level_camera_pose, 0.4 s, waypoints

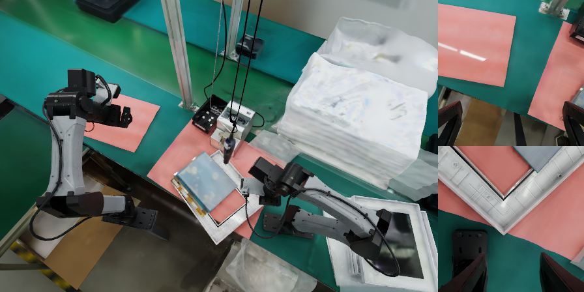R 176 833 234, -10 99 11, 8 -11 99, 51. L -343 674 456, 7 89 46, 99 1 -16, 98. Camera 974, 2 89 46, 100 -2 0
R544708309490599511508489599051 L414669364507589546599501484098

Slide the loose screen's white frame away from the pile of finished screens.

R526724289498600501449498586030
